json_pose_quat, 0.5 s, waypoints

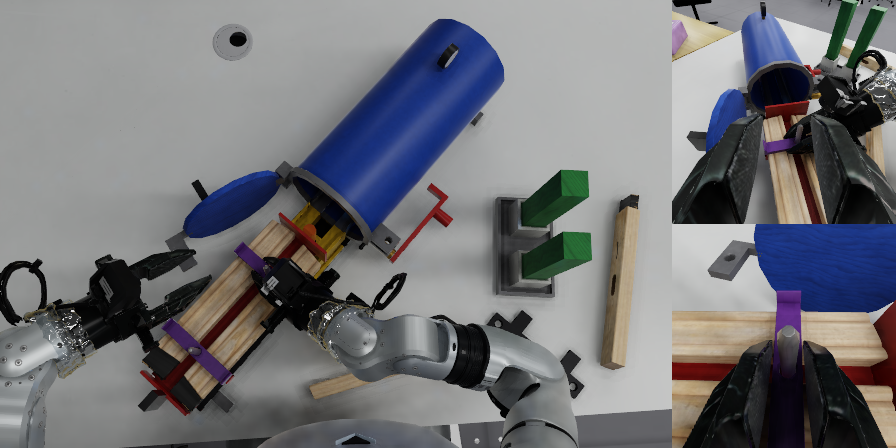R 241 95 99, 58 65 -49, 73 -68 -3, 19. L 225 153 224, 49 -80 -34, -84 -55 7, 28. Camera 123 12 839, 23 -1 -97, -4 -100 0
{"right": {"position": [0.241, 0.095, 0.099], "rotation": [0.214, -0.795, -0.336, -0.457], "gripper": 0.019}, "left": {"position": [0.225, 0.153, 0.224], "rotation": [0.299, 0.729, -0.371, 0.492], "gripper": 0.028}}

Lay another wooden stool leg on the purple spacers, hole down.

{"right": {"position": [0.231, 0.085, 0.124], "rotation": [0.212, -0.797, -0.338, -0.454], "gripper": 0.026}, "left": {"position": [0.225, 0.154, 0.225], "rotation": [0.301, 0.729, -0.372, 0.490], "gripper": 0.030}}
